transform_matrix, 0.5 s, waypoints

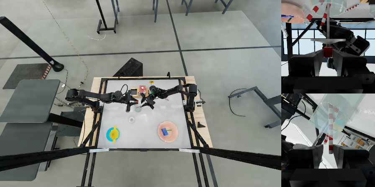R -7 23 147, -57 79 -22, -61 -58 -54, 19. L 6 51 207, -3 -94 -33, 100 -3 -1, 18. Camera -295 0 1026, 42 2 -91, 0 -100 -3
right matrix: 0.558 -0.605 -0.568 -0.007 0.174 -0.584 0.793 0.023 -0.811 -0.541 -0.220 0.147; gripper: 0.019
left matrix: 0.006 0.999 -0.034 0.006 0.335 -0.034 -0.942 0.051 -0.942 -0.006 -0.335 0.207; gripper: 0.018

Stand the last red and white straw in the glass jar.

right matrix: 0.556 -0.608 -0.567 0.015 0.169 -0.585 0.793 -0.008 -0.814 -0.537 -0.222 0.173; gripper: 0.026
left gripper: 0.000
